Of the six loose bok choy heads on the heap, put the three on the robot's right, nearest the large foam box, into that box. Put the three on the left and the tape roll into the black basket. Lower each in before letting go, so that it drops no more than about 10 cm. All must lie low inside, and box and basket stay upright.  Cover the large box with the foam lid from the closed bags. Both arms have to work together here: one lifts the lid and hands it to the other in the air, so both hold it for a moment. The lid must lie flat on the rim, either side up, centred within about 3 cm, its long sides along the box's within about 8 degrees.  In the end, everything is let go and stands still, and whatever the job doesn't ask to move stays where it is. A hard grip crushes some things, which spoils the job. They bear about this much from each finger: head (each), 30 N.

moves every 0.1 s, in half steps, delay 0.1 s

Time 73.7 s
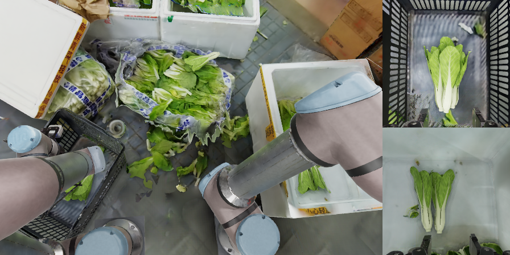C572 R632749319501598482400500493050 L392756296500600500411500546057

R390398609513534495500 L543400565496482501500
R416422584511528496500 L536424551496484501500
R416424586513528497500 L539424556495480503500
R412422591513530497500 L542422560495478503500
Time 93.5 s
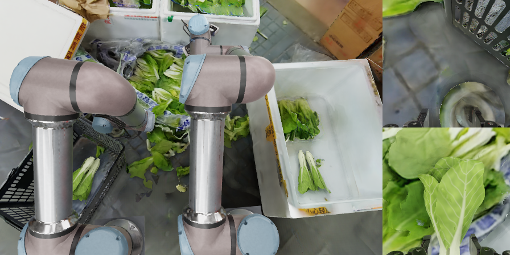C572 R527782429519596519454492589050 L427811347497599484401495487057

R503506503 L499510496
R503506503 L499510496
R503506503 L499510496
R503506503502502500500 L499510496
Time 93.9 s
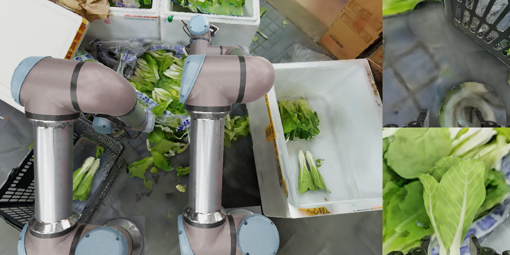C572 R527783429519596519454492589050 L427812347497599484401495487057

R503504503 L498510498
R503504503 L498510498
R504506501 L498510498
R504506501 L499510496
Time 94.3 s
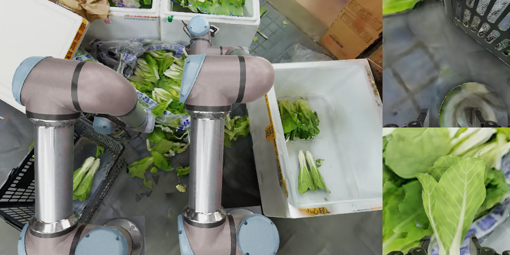C572 R527784429519596519455491589050 L427813347497599484401495487057

R504506501 L499510496
R504506501 L499510496
R504506501 L499510496
R503506503 L500510498
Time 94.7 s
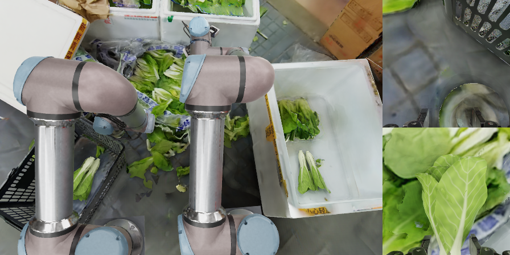C572 R527785429520596519455491589050 L427814346497599484401495487057

R503506503 L500510498
R503506503 L500510498
R503506503 L499510496
R503506503 L499510496
